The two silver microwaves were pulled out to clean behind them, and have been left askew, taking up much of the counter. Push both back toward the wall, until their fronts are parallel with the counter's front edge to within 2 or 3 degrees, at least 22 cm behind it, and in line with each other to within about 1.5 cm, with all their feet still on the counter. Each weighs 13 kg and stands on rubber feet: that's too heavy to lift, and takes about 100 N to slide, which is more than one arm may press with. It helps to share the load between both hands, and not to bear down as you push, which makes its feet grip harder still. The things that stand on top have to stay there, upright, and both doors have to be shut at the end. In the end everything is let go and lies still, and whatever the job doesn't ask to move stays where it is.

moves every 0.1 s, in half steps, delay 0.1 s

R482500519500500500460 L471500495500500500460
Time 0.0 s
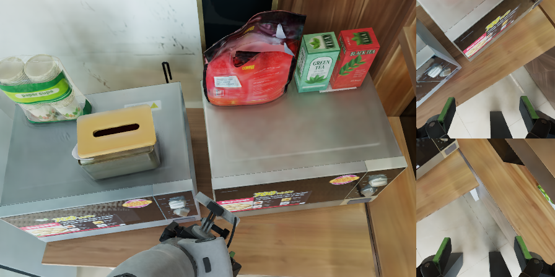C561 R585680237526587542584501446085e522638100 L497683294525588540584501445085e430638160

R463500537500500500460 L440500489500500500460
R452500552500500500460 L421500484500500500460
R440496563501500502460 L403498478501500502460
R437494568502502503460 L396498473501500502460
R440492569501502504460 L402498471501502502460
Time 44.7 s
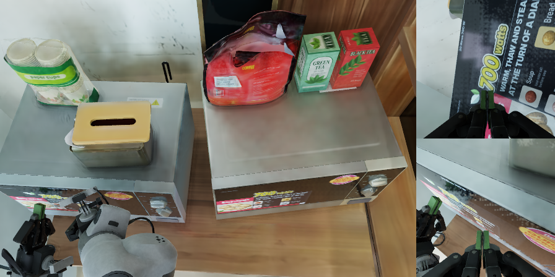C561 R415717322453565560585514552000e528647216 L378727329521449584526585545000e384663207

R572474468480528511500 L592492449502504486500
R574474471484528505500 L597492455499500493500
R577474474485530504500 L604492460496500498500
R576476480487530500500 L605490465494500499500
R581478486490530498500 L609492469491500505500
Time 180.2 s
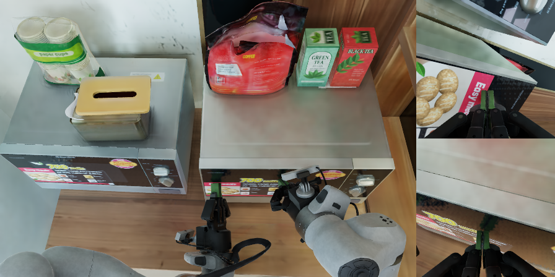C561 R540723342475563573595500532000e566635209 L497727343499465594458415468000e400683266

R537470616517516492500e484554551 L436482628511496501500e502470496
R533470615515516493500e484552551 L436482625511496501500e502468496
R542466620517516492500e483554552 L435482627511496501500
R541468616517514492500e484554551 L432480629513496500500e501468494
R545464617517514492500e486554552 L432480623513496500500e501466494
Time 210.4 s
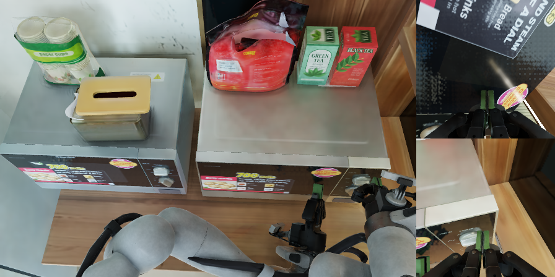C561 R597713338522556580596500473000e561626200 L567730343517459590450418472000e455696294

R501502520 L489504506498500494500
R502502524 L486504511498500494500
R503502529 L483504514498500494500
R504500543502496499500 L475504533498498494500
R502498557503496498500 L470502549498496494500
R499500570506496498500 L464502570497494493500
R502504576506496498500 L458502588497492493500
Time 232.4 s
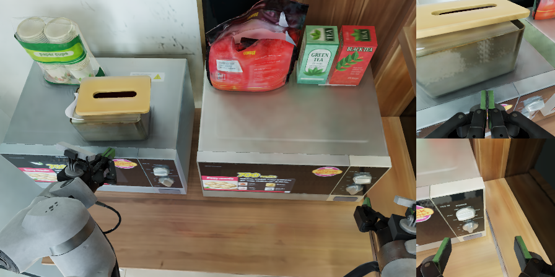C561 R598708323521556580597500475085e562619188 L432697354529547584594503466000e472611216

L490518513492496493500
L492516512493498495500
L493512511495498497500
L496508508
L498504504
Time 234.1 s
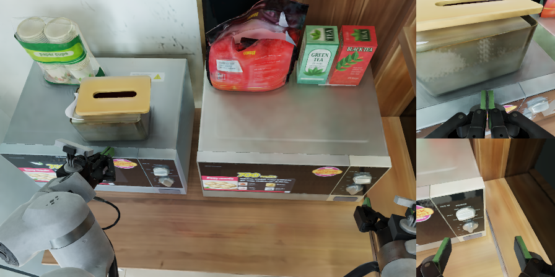C561 R598708323521556580597500475085e562619188 L430699356528549583595500468000e470611219

L502502496
L502502496
L502504496
L503502498
hold
hold
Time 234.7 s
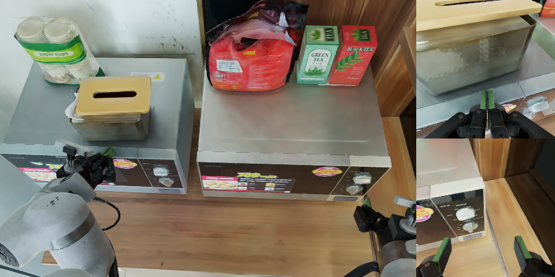C561 R598708323521556580597500475085e562619188 L430699356528549583595500468000e470611219

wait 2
L505504519
L508508539502502499500
L508508552
L505504560
L499502560
L497502554
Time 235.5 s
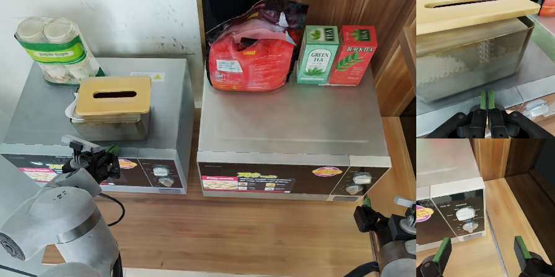C561 R598708323521556580597500475085e562619187 L433699359528550582594501467000e469611220

L496502549
L496502547
L497502544
L498502542
L497502538
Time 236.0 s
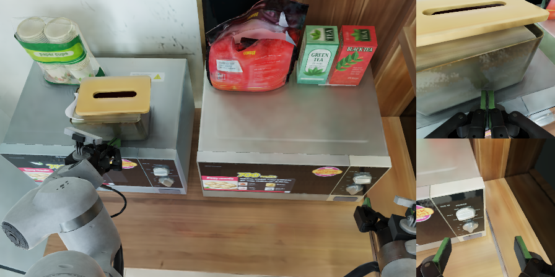C561 R598708323521556580597500475085e562619187 L434699363529550582594500467000e466611223

L495502532
L494502528
L494502525
L477498500
L462494474
L457494465
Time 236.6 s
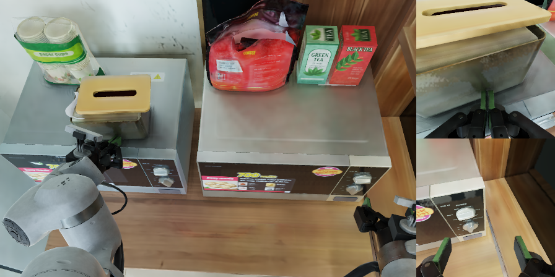C561 R598708323521556580597500475085e562619187 L433700364528550582595500467000e464611224

L443492454
L432492447
L437492450
L429492457
L424492463
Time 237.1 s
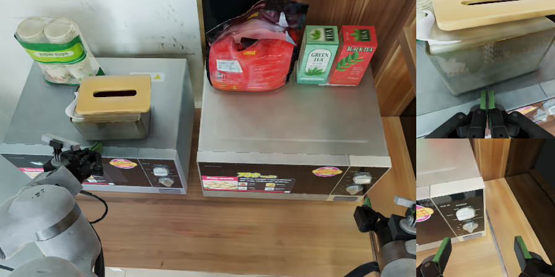C561 R598708323521556580597500475085e562619187 L421699359527549583595500469000e463611223

L435492470
L427492482502506499500
L419492495503506498500
L425492506502506496500
L418496519503506495500
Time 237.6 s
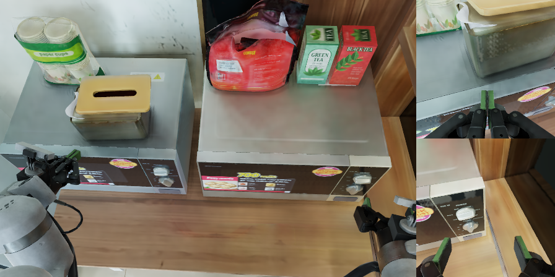C561 R598708323521556580597500475085e562619187 L408698354526550583595501469000e460611223

L413500532502506493500
L423500531502506493500
L423502548502506493500
L425504560502504493500
L435504560503504495500
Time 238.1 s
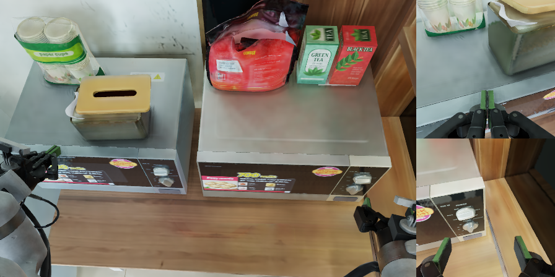C561 R598708323521556580597500475085e562619187 L394697358526550583595501469000e450613228

L441506573502504496500
L445510585
L454510580
L467512593
L478514600
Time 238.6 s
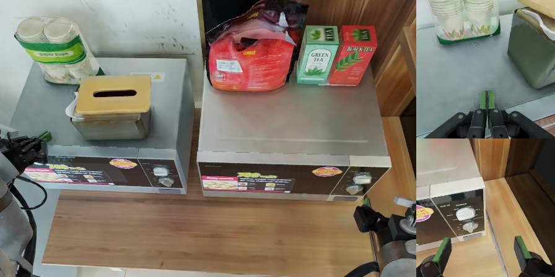C561 R598708323521556580597500475085e562619187 L387697369528549583595500468000e439617235

L483512591
L488514597
L490514600
L490514590
L492514586
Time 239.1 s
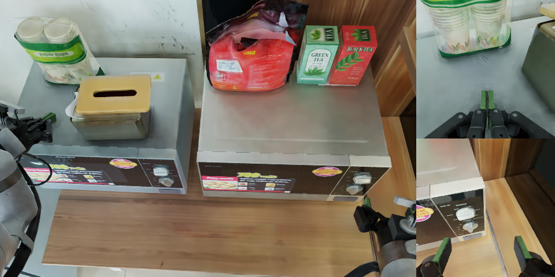C561 R598708323521556580597500475085e562619187 L387698384529549582594500467000e431622242

L493514577
L492514570
L492514563e463540537
L491514553e467536532
L489512544
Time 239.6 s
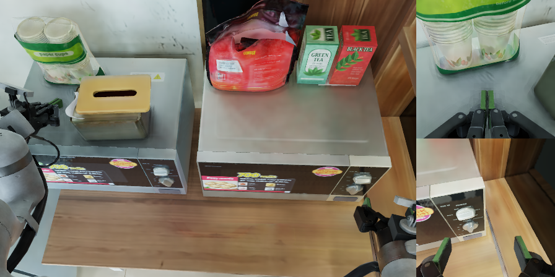C561 R598708323521556580597500475085e562619187 L389698396529549582594500467000e427627249

L488512536
L487510531
L488510530
L492512532
L494512531
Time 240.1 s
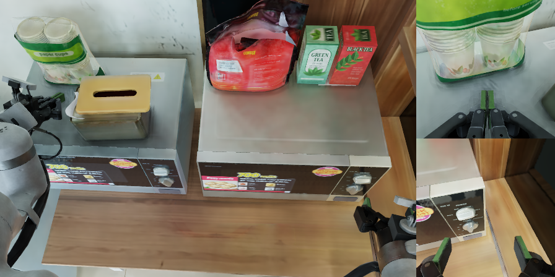C561 R598708323521556580597500475085e562619187 L389699400529548583594500467000e425630252

L493512523
L491512517
L489512512
L488512510
L488512510
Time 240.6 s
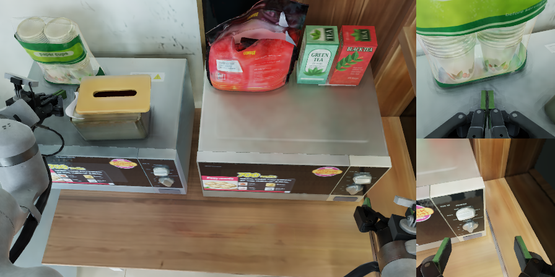C561 R598708323521556580597500475085e562619187 L389699403529548583594500467000e424631253

L489512509
L492508506
L497504505
hold
hold
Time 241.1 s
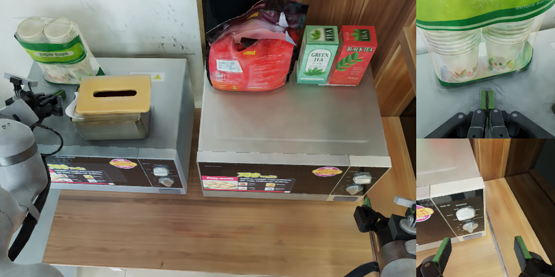C561 R598708323521556580597500475085e562619187 L388700404529548583594499467000e423633254

L502498496
L502498496
L501500494
L501500494
L502498496
L503498495
L503498495
L503498495
L503498495
L503498495
L503498495
L503500495
L503500495
L503502495
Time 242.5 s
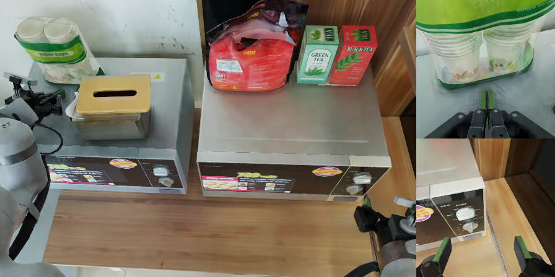C561 R598708323521556580597500475085e562619187 L387700404529548583594500467000e423633255

L502502496
hold
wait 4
L508500522
L517500543
L515500544
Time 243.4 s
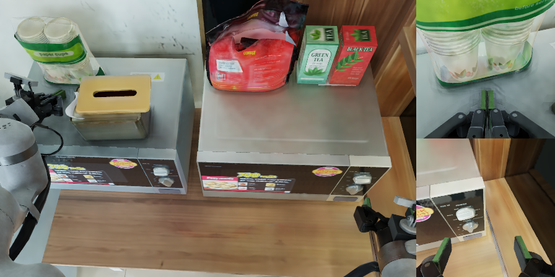C561 R598708323521556580597500475085e562619187 L388700404529549582594499467000e423633255

L508502552
L497506557
L487510557
L481510553
L477510552
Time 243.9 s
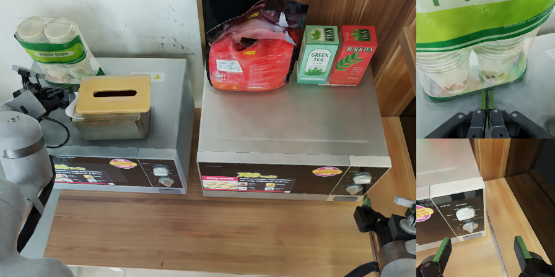C561 R598708323521556580597500475085e562619187 L393699409531549581594498466000e424634257

L476508550
L476508550
L478508549
L478508549
L478508549
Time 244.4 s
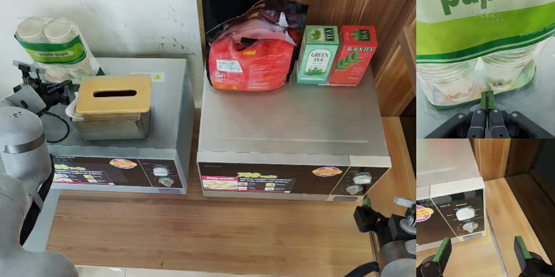C561 R598708323521556580597500475085e562619187 L392699412530549581594498466000e423637260

L479508547
L479508547
L480508542
L483508537
L484510531
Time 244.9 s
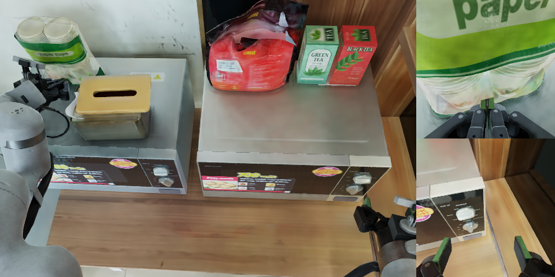C561 R598708323521556580597500475085e562619187 L391699416530549582594499466000e423640263

L484508528
L484508525
L484508525
L485506522
L487502518
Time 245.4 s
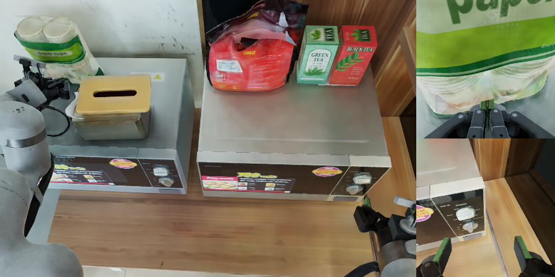C561 R598708323521556580597500475085e562619187 L390701418530549582594499466000e422641264

L490496513
L492494506
L497492502
L499494498
L502496496
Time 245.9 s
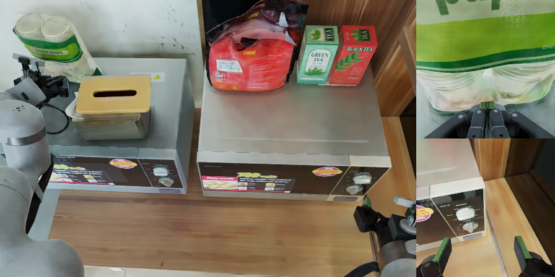C561 R598708323521556580597500475085e562619187 L388701420529548582594499467000e421644266

L502500496
L503500495
L503500495
L503500495
L503500495
L503500495
L503500495
L503500495
L503500495
L503500495
L503500495
L503500495
L502500496
hold
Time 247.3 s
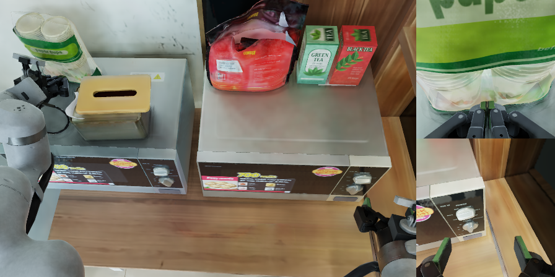C561 R598708323521556580597500475085e562619187 L389701420529549582594500467000e422644266

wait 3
L500500503
L501498507
L503498510
L504498515
L505498516
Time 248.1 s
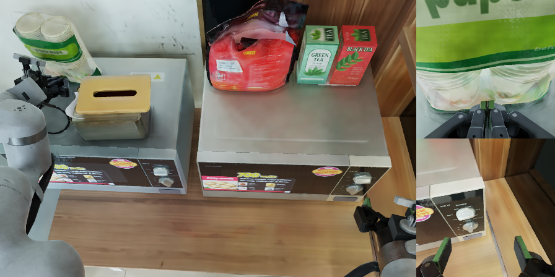C561 R598708323521556580597500475085e562619187 L389701420529549582594499467000e422643266

L508498519
L506498521
L505498522
L502498522
L501498520
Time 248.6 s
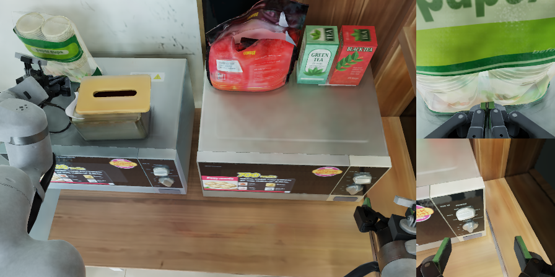C561 R598708323521556580597500475085e562619187 L390701420529549582594499467000e422643266

L499498518
L499498518
L499498518
L499498518
L493500501
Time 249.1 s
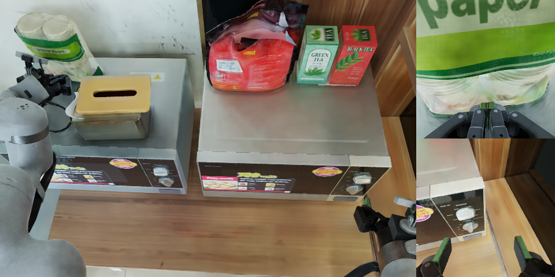C561 R598708323521556580597500475085e562619187 L391700421529549582594499467000e422643266

L486502483
L478502451
L473500424
L474496398
L483490380
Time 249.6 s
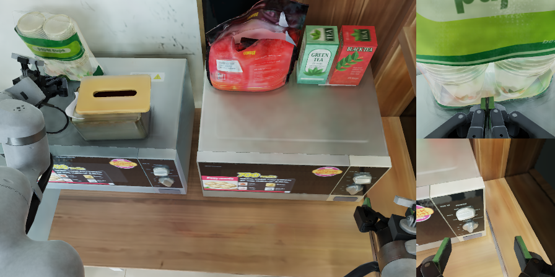C561 R598708323521556580597500475085e562619187 L387701418528549583595499469000e422643264

L496486370
L507484364
L514486361
L517488361
L518490360
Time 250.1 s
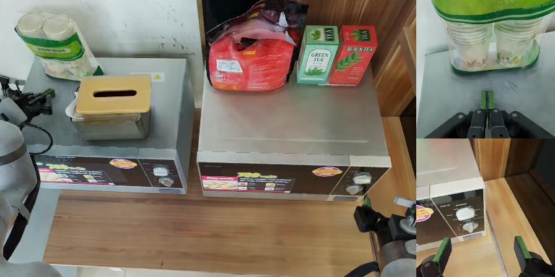C561 R598708323521556580597500475085e562619187 L380698402527548583595499469000e422633253

L520490361
L520490361
L521490363
L521490363
L522492364
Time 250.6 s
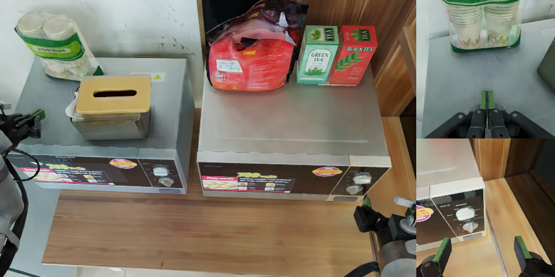C561 R598708323521556580597500475085e562619187 L379696383528549583595499468000e427624242

L522492364500502500540
L522492364501502502540
L522490367503502500540
L522490370503502500540
L523490379504500502540
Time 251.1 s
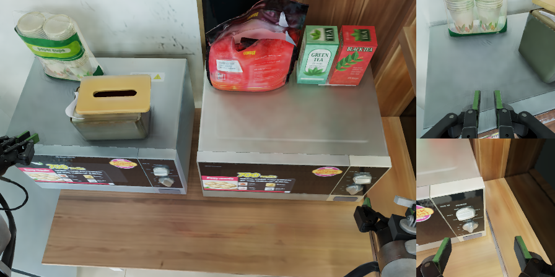C561 R598708323521556580597500475085e562619187 L378694364529550582595498468022e436617233

L525492393504500502540
L526492408504500502540
L526494423506502501540
L524496434506502501534
L522498444506502501526
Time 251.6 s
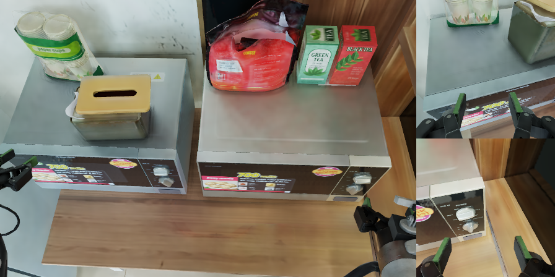C561 R598708323521556580597500475085e562619187 L378693350528551581595498468064e444613227

L521498450506502501517
L519498454506502501509
L519498454507502502500
L519498454507502502500
L519498457506502501500
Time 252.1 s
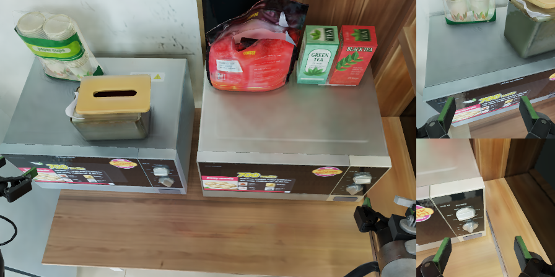C561 R598708323521556580597500475085e562619187 L378692345528551581595498468085e447613226

L520498464506500501500
L519498469506502501500
L520498474506502501500
L518500475506502501500
L517500476506502501500
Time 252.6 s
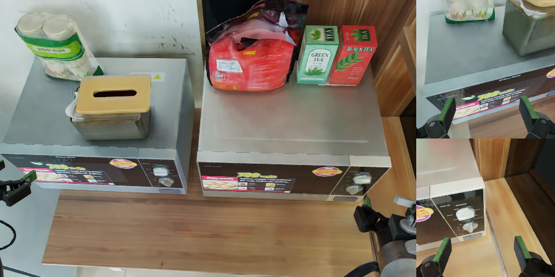C561 R598708323521556580597500475085e562619187 L379692343528551581595498468085e448612225

L517500476506502501500
L515500480506500501500
L512498486
L508498494
L506498501
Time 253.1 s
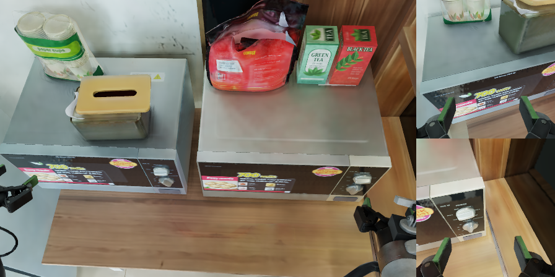C561 R598708323521556580597500475085e562619187 L380692340529549582595499468085e450612224

L501500504
L499502506
L495502504
L495502504
L495502504
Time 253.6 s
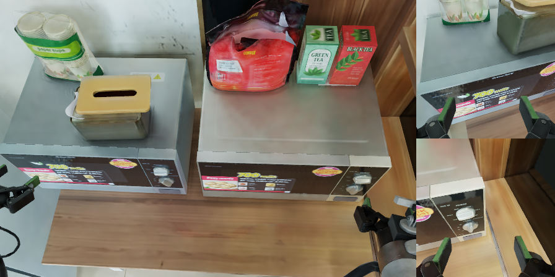C561 R598708323521556580597500475085e562619187 L381692340529549582595499468085e452611223

L495502504
L495502504
L495502504
L495502504
L495502504
L495502504
L495500504
L495500504
L495498504
L497498502
hold
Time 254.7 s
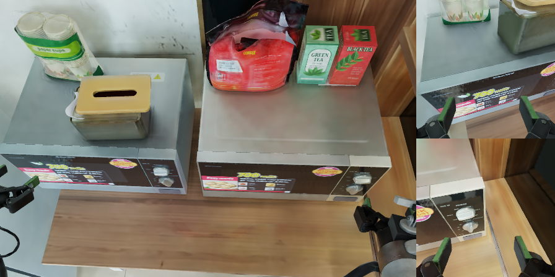C561 R598708323521556580597500475085e562619187 L381692340529549582595499468085e451612223

hold
hold
hold
hold
hold
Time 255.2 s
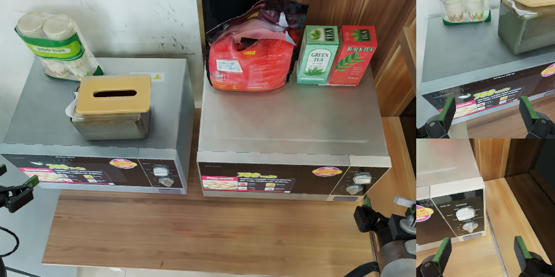C561 R598708323521556580597500475085e562619187 L381692340529549583595499468085e451612223

hold
hold
hold
hold
hold
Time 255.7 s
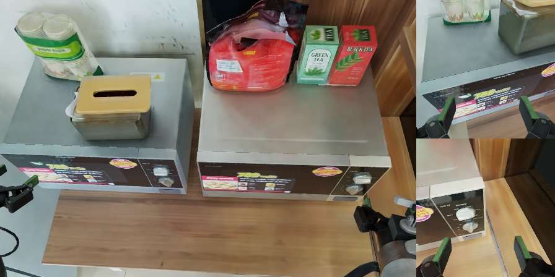C561 R598708323521556580597500475085e562619187 L381692340529549583595499468085e451612223

hold
hold
hold
hold
hold
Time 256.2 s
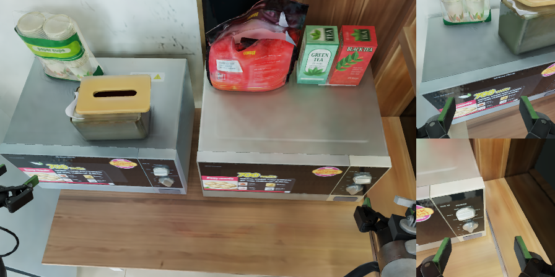C561 R598708323521556580597500475085e562619187 L381692340528549583595499468085e451612223

done
